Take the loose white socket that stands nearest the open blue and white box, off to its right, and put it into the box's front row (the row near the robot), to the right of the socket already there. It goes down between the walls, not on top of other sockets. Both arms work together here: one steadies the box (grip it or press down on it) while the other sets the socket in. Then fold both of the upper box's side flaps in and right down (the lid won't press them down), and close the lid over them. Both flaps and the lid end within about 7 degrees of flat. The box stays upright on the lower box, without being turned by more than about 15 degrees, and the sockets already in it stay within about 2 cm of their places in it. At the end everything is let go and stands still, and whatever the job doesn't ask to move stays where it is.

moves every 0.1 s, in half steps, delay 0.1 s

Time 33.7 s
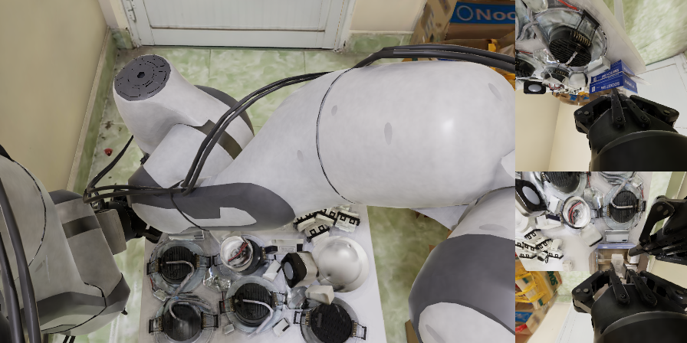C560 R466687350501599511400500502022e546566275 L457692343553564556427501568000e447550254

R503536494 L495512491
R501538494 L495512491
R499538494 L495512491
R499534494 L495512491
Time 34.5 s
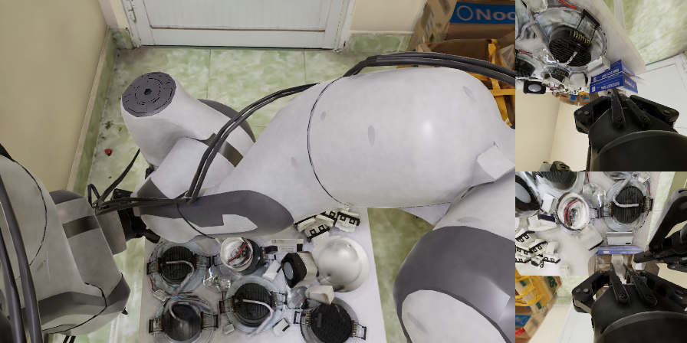C560 R467694349501599511400501502022e545568277 L457692344553563556427501568000e447550254

R500524498 L495512491
R500520498 L495512491
R500514498 L495512491
R500510498 L495512491
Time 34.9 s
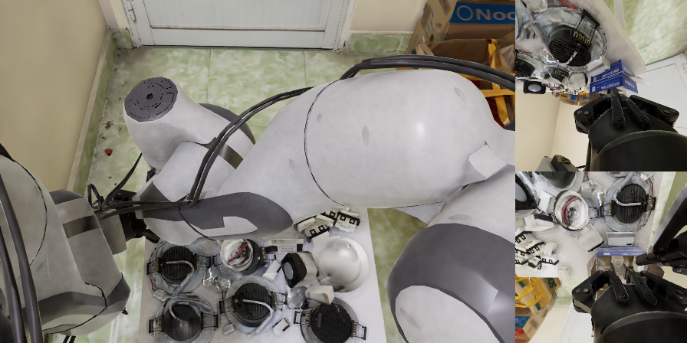C560 R467696349501599511400501502022e544569278 L457692344553563556427501568000e447550254

R498508498 L495512491
R498508498 L495512491
R498506498 L495512491
R500504500 L495512491
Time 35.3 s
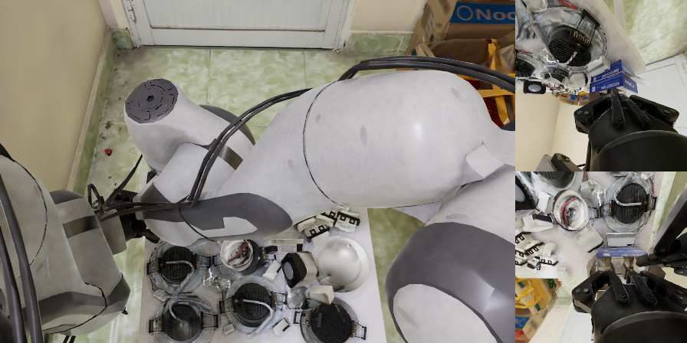C560 R467697349501599511400500502022e544569278 L457692344553563556427501568000e447550254

L495512491
L495512491
L495512491
L495512491
L495512491
L495512491
L495512491
L495512491
L495512491
R500504500498500500514 L495512491
R500504500498500500511 L495512491
R500504500498500500511 L495512491
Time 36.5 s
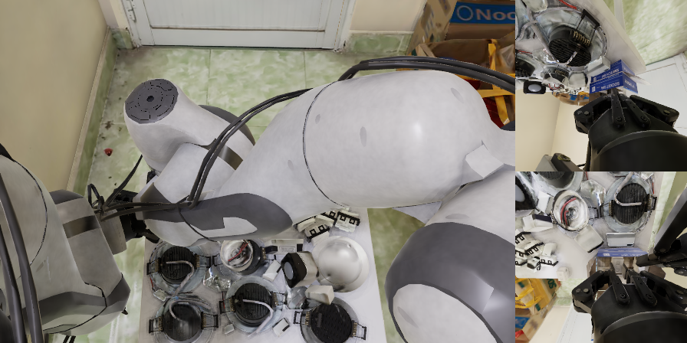C560 R466697349500599511400500502025e544569278 L457692344553563556427501568000e447550254

L493512491
R508498499 L493512491
R508496501 L493512491
R508496501 L493512491
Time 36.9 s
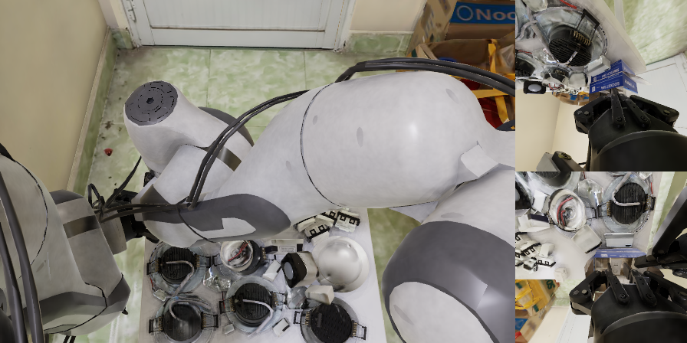C560 R466698349500599511400500502033e544570278 L457692344553563556427501568000e447550254

R508496501 L493512491
R508496501 L493512491
R508496499 L493512491
R506496499 L493512491
R504480499 L491512491
R504464499 L491512491
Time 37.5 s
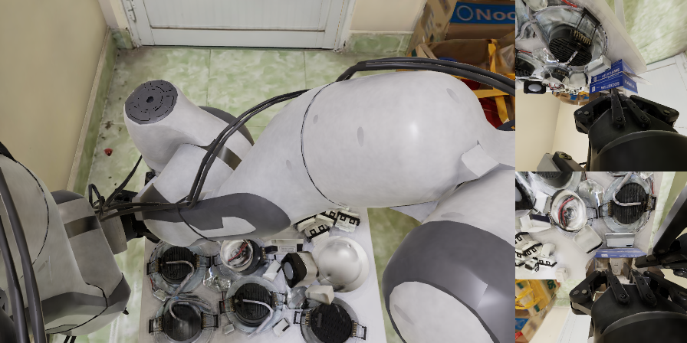C560 R466698349500599510400500502032e544570278 L457692344553563556427501568000e447550254

R502444498 L491498491
R501424496 L489484491496500503500
R498402488502496502490 L488476473
R493388481503496504490 L488470457
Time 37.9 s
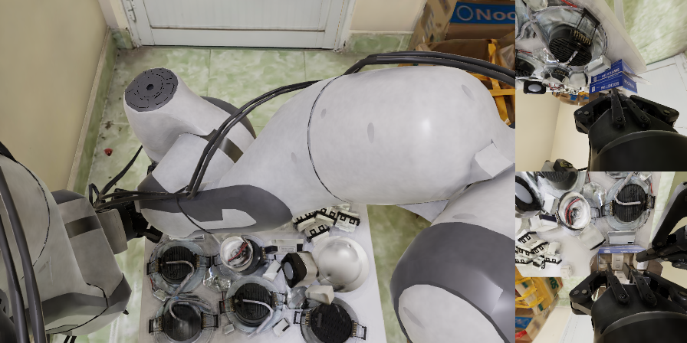C560 R468693350502600509400501504031e545568277 L457692343552564556427500568000e446550253

R489408477503496504492 L494468458
R510420472504496501491 L487466453
R534432469504496501491 L475464453501506496500
R562452467505496503484 L452468462503506495500
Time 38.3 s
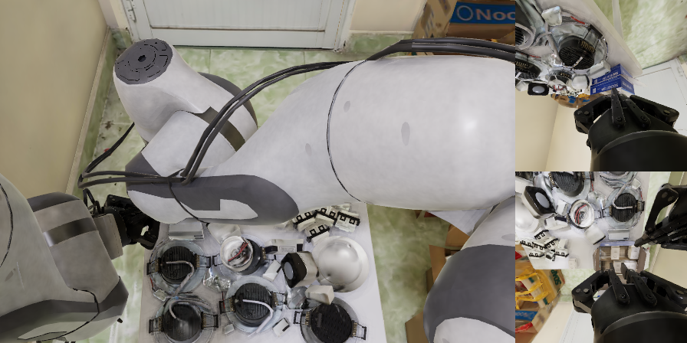C560 R469681350502599510400501504019e548563272 L454691339550567555425500567000e440547251

R582464468506496503490 L438468474505506493500
R565474471506494503493 L451470485505506493500
R559488472507494505494 L452474503505504493500
R552498471509494505495 L456476516505504495500
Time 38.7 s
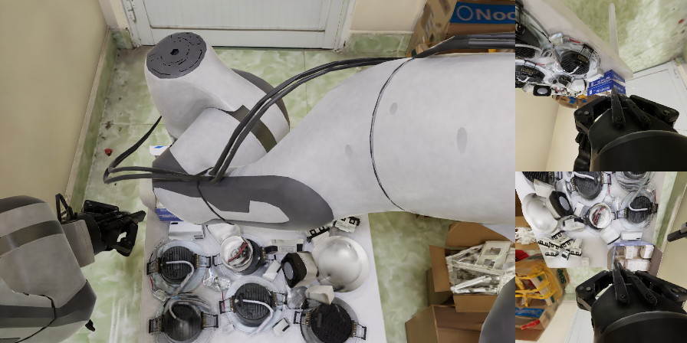C560 R481678349503599510400503504006e552557267 L445690336550567555426501567000e430545249

R533520475507496507495 L471480538505504495500
R515536480507496505500 L488480560505504495500
R492544485507494505500 L513486563503504495500
R475548491509494505500 L530494556e580520525
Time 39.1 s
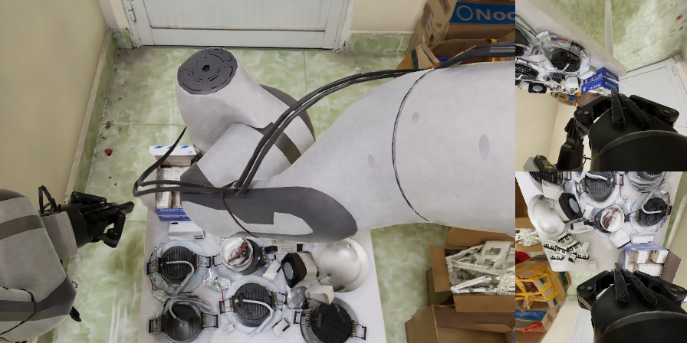C560 R488683346503599510400502504000e554555266 L440687341551565556426500567000e431545250

R447534495509494505500 L549500536
R425518498509496505500 L562500522
R409504500509498505500 L570498512
R400494508509498505500 L572494508
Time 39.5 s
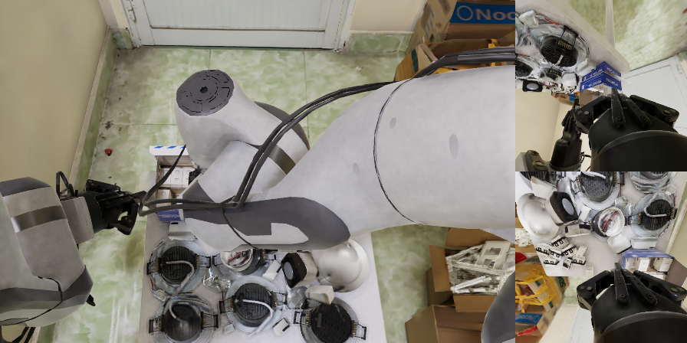C560 R484689345502599510400502503000e553558268 L447688345552565555427501569000e441548253

R417506512508498503500 L552502509
R435522513506498501500 L534512509
R455530512 L516516510
R465532511 L508518511
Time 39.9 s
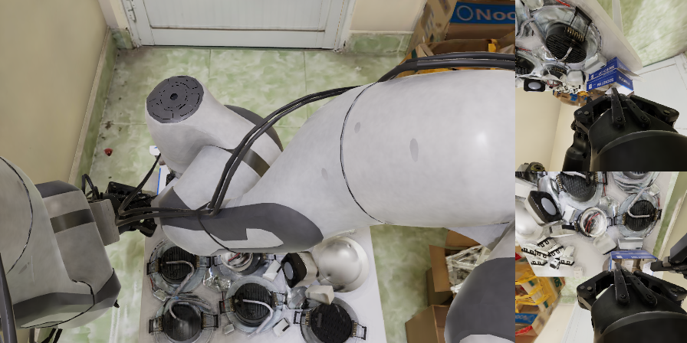C560 R476690344501599512400501502000e549561270 L455690345553565554428501569000e446549253

R469526510506500501500 L504516514
R469522510506498503500 L502514514
R469514508506498503500 L499514510
R471514506506498503500 L499512506
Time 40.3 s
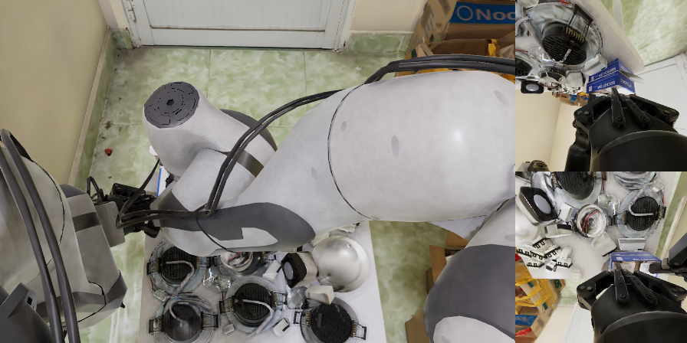C560 R475694345502599511400502503000e547563273 L456692346553564555427501569000e451551254

R471498506506498503500 L494496501
R469482506506498503500 L490480499
R469452506506498503500 L483466494499500504514e436470475
R468424504506498503500 L475452491e398458464
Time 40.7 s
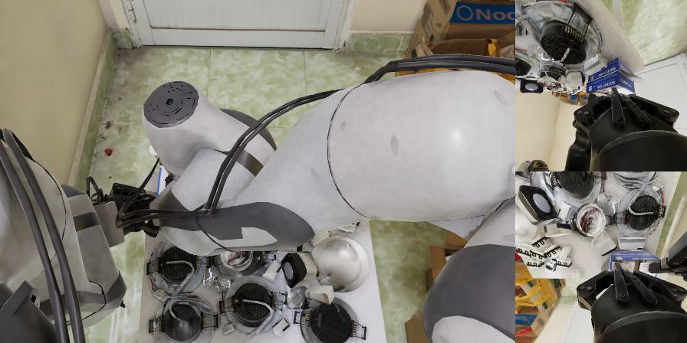C560 R475693346502599512400502503000e547563272 L456692346553564555427501569002e450551254

R470424500505498503500 L483450490
R471408494 L484450486499502494506
R471398492 L483454480501502492500
R473398492 L481458478501502492500
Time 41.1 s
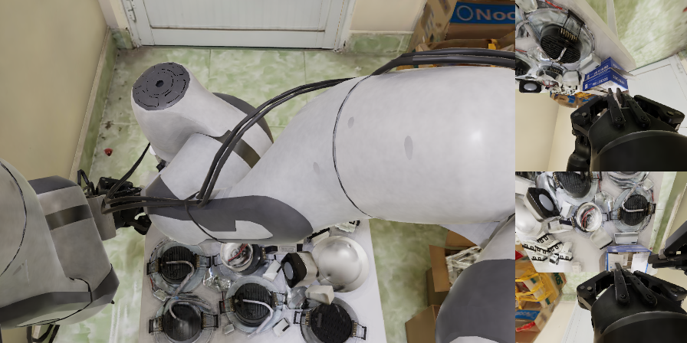C560 R473685347502599513400502504000e548560270 L451688346550567555427499568017e444548251

R471394496503496504500 L478460475501502492517
R472392500503496504500 L476458473503504494517
R472396502503496504500 L478458473503506494514
R472418530503496504500 L476456475505506491522
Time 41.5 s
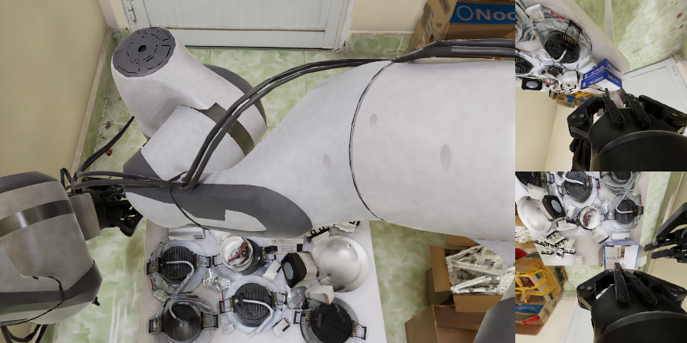C560 R471671348502599513400502504000e549557266 L446685344549568555426499567033e431545249

R471440554503496504500 L474454475505506491517
R469462569501496504500 L473456478507504491514
R467480583499496504500 L471454480507504491522
R463494594499496504500 L473454480507506491516e360514435
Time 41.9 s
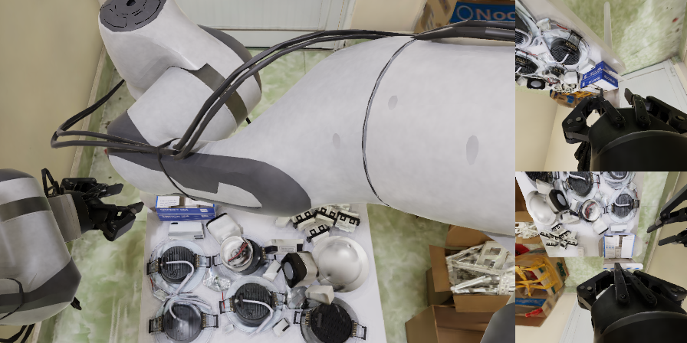C560 R471662355503599514400502504000e549557266 L441682342549569554425500567054e415544245

R461500594501496504500 L475454481507506493513e378516432
R459518584501494504500 L473454480507504493517
R460530572503494504500 L473454480507504493513
R460526550503494504500 L482460484505504493510
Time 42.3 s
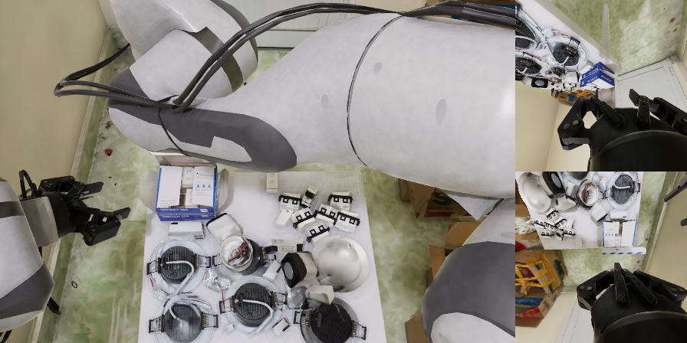C560 R470663367502599512400501504000e547564274 L436679339550568554426500568077e403544239

R464532529504496501500 L490464489507502493507
R468530515506496501500 L495468491505502493505
R469526506506494499500 L499472492505502495500
R471522506508496501500 L497476492506502497500
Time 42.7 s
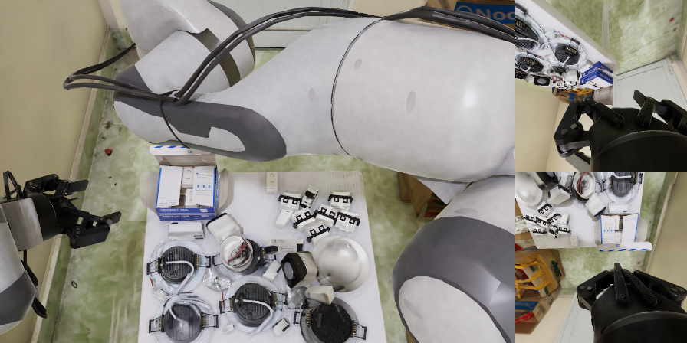C560 R469670371501599510400501504000e545569279 L433676338551567554427501568088e396546234

R471514508510496501500 L497478494
R471512508510496503500 L499480494
R473510508510496503500 L499480494
R473510506510498503500 L499482496
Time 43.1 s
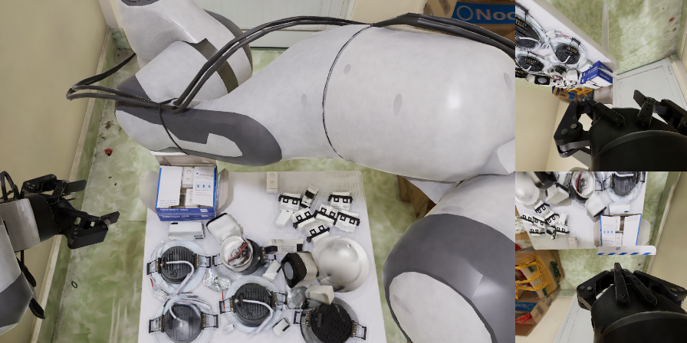C560 R469674370502600510400501503000e544571280 L433675338551566555426501568088e394546233

R475512506510498503500 L499482496
R474512504510498503500 L499482496
R476506503510498503500 L502482498
R476500503510498503500 L504484499
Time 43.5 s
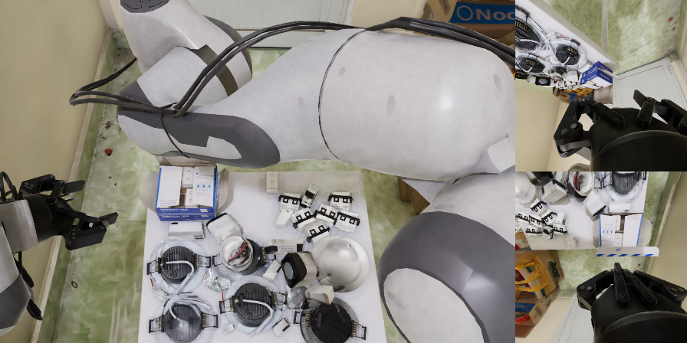C560 R468676371501600510400501503000e544572280 L432675337551566555427500568088e393547231

R478496503510498503500 L506488499
R478494501510498503500 L504494499
R478494501510498501500
R478494501510498501500
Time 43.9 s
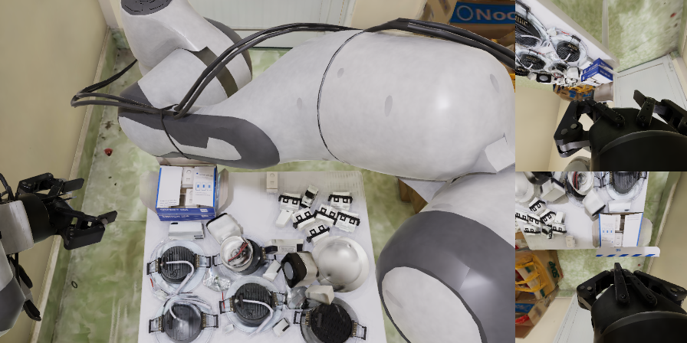C560 R468677371501599510400501502000e544572280 L433673337553564556427501568088e390548229

R482494499508500501500 L498504500
R490496497 L498504500
R500496498 L498504500
R506496499 L498504500
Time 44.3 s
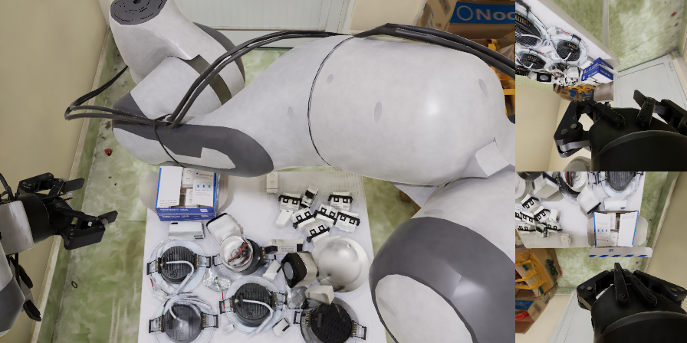C560 R464677371500599514400500502000e543572280 L433672337553564556427501568088e389548229

R508494499 L498504500
R506494499 L498504500
R502494498
R501496496
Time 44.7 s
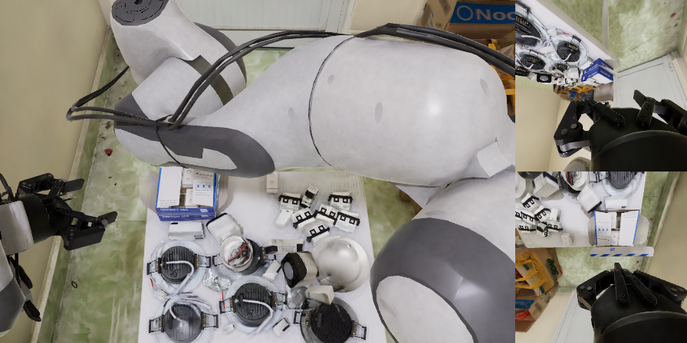C560 R465676371501599515400500502000e543572279 L433673337552565556427501568088e389548229

hold
hold
L501498504
L503498504
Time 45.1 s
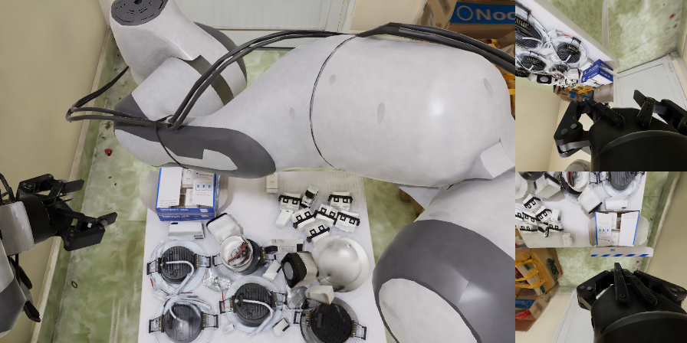C560 R465676371501599515400500502000e543571279 L432673337552565555427500568088e390548229

L503498504
R498500484 L503498504
R498500468 L503498504
R498504442 L503498504
R495508422 L503498504
R498520411 L503498504
R500530409 L503498504
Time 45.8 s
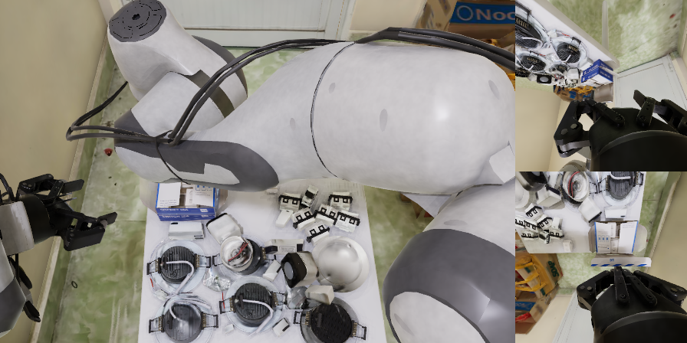C560 R465677364501599514400500502000e543568276 L432673337552565555427500568088e390548229

R501546419
R503558431
R503558451
R502554467
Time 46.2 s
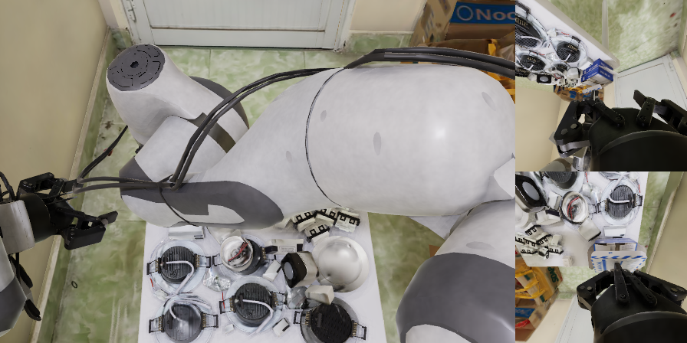C560 R465685351501599513400500502000e544565273 L433673337552565555427500569088e390548229

R500544486
R497538496
R492534503
R489536506
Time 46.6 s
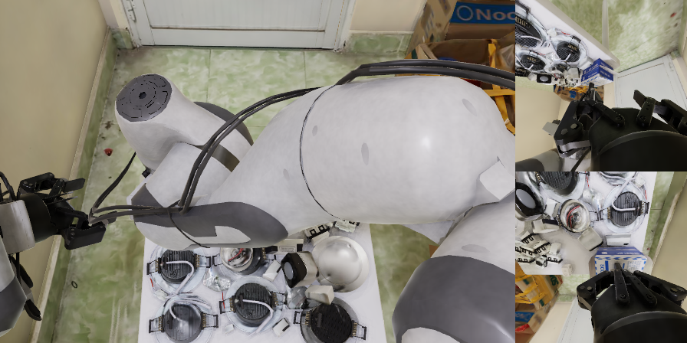C560 R466691347501599513400501503000e543565273 L433673337552565555427500569088e390548229

R487528508
R487522508
R487504508
R487486510
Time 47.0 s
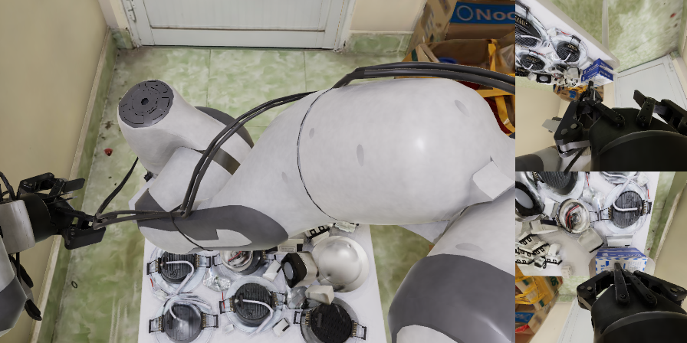C560 R467693347501599514400501503000e543565273 L433673337552565555427500568088e390548229

R491462509
R495438507
R506428503500498500518
R518428498496498501518
R529432490494498501532
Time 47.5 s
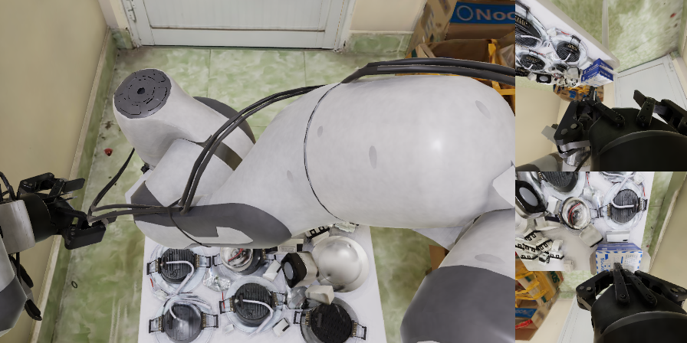C560 R467686349501599516400500503008e544563270 L433673337552565555427500568088e390548229

R537438487494496499524
R542442484494496499532
R542442480494496499523
R542442480494496501532
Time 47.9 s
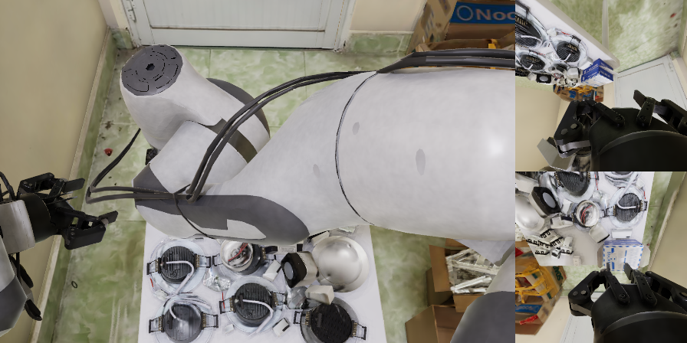C560 R472677349501599516400500504042e548557266 L433673337552565555427500568088e390548229

R540440480496496501523
R538442481496496501527
R534446481496496501519
R526456482494496501516
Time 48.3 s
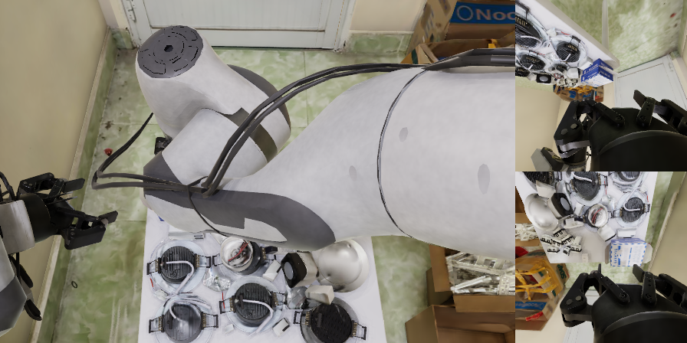C560 R478669348501599516400500504077e552553260 L433673337552565555427500568088e390548229

R518466483494494501507
R508480487494494501505
R500488488494494501500
R495494491494496501500
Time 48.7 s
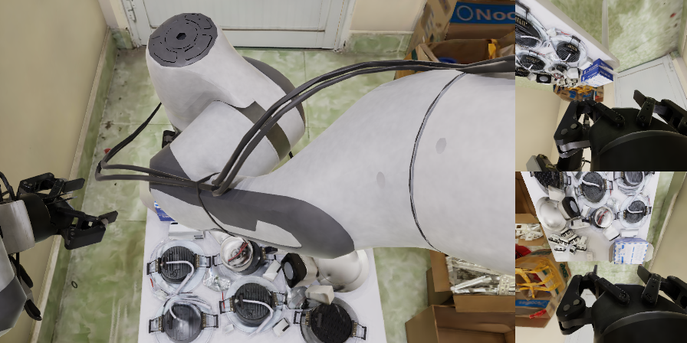C560 R482664347501599516400501504088e554550256 L433673337552565555427500568088e390548229

R493494493494496501500
R493494493494496503500
R493494495494496503500
R494494497
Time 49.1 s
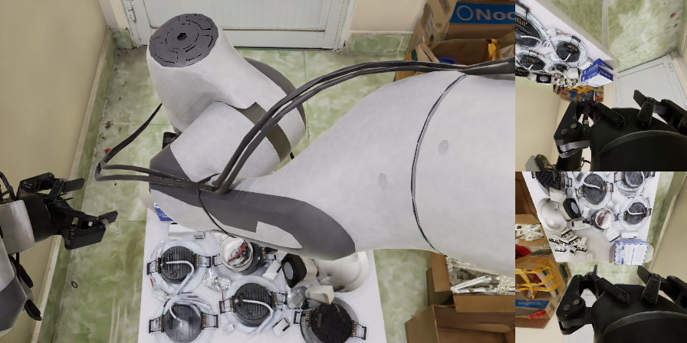C560 R482665346501599515400500503088e554550256 L433673337552565555427500568088e390548229

R496494501
R496494503
R494496503
R495498505
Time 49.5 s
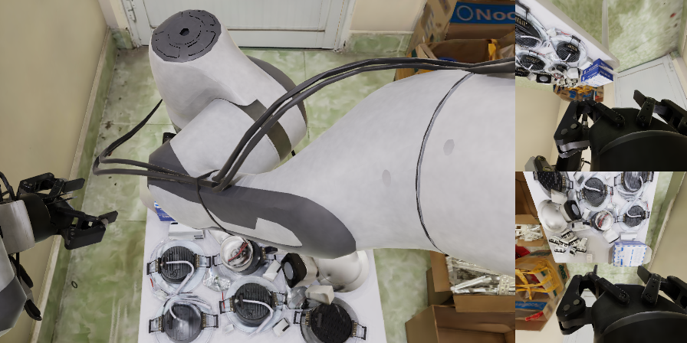C560 R482664346500599514400500502088e555550255 L433673337552565555427500568088e390548229

R497500505
R497500505
R498502502
R498504502
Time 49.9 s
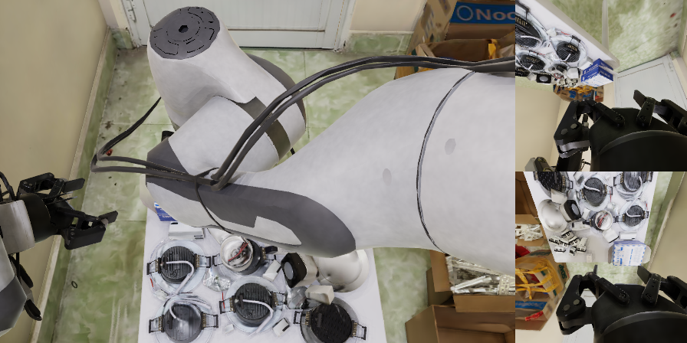C560 R482663346500599514400500502088e555550255 L433673337552565555427500568088e390548229

R498504502
R498504502
R498504502
R498504502
R498504502
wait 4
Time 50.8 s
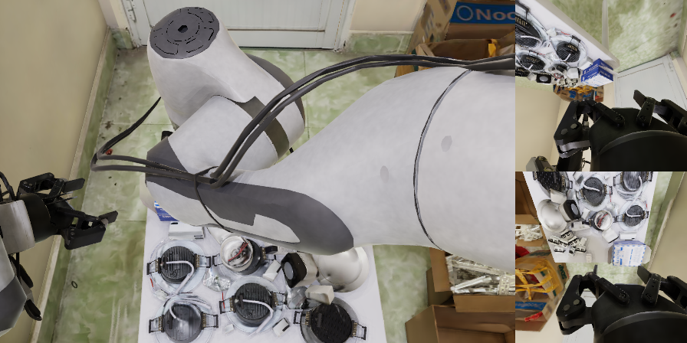C560 R481664346500599514400500502088e554550256 L433673337552565555427500568088e390548229

hold
hold
hold
hold
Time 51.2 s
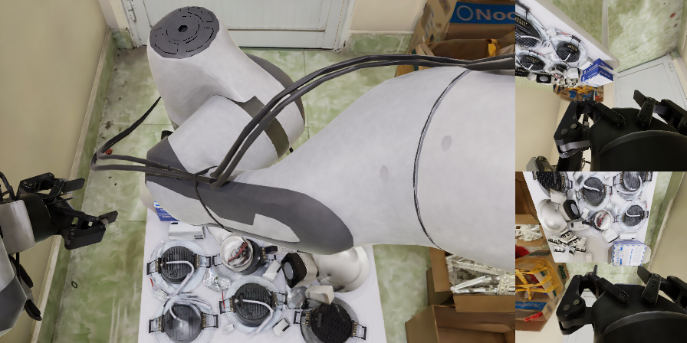C560 R481664346500599514400500502088e554550256 L433673337552565555427500568088e390548229

hold
hold
hold
hold
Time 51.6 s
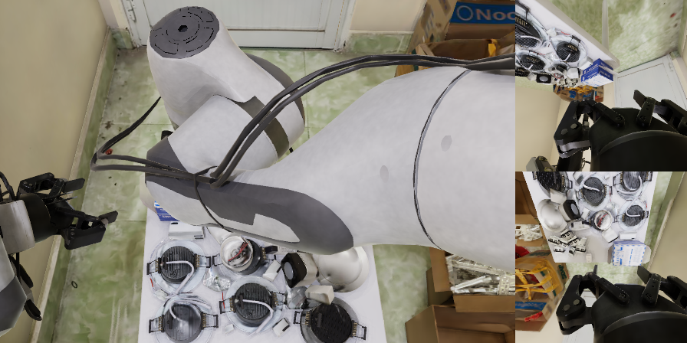C560 R481664346500599514400500502088e554550256 L433673337552565555427500568088e390548229

hold
hold
hold
hold
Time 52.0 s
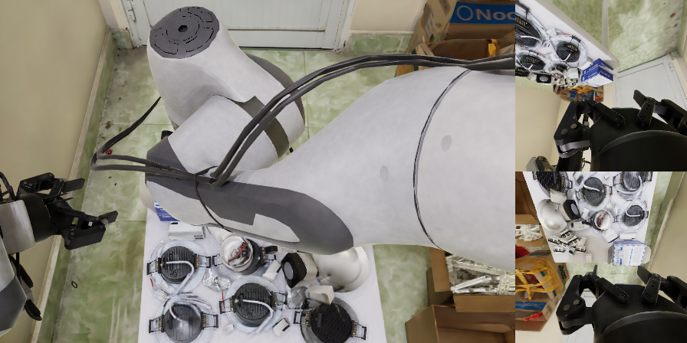C560 R481664346500599514400500502088e554550256 L433673337552565555427500568088e390548229

done
